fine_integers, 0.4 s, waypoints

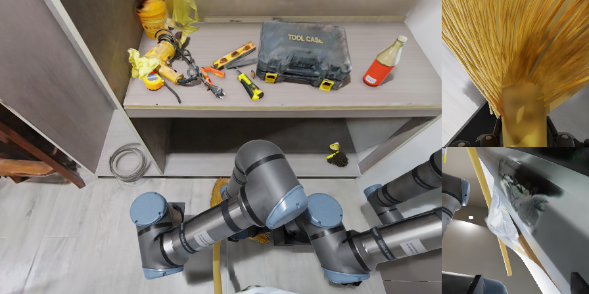R -170 -362 -294, -46 84 29, -87 -35 -34, 88. L 12 57 -587, 3 64 -77, -71 -53 -47, 45. Camera -193 35 622, 50 1 -87, 1 -100 -1
-17025,-36230,-29362,-13316,4912,14419,8760,1231,5650,-58670,-22802,9635,3041,4481

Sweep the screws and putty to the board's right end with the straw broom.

-17037,-36223,-29376,-13304,4893,14443,8760,1572,5644,-59231,-22750,9657,3057,511
